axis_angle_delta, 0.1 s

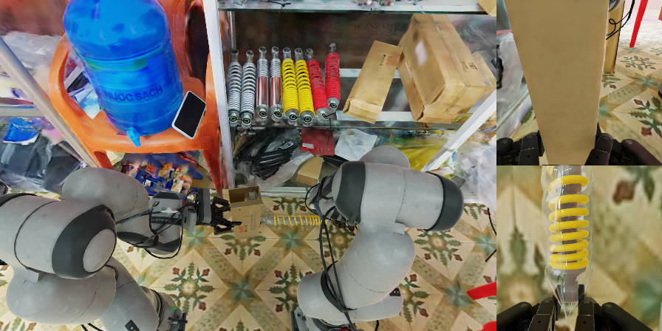R 343 -404 36, -1 0 -100, 100 -5 -1, 23. L 306 0 173, 12 -90 -41, -99 -13 -1, 53. Camera -119 -43 1143, 56 0 -83, -1 -100 -1

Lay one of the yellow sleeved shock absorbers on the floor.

right position: 0.7 -0.1 -0.2; rotation: -0.16 -0.95 -0.28 0.6; gripper: 0.0
left position: -0.1 -0.2 -0.7; rotation: 0.40 0.56 -0.73 1.2; gripper: 1.2
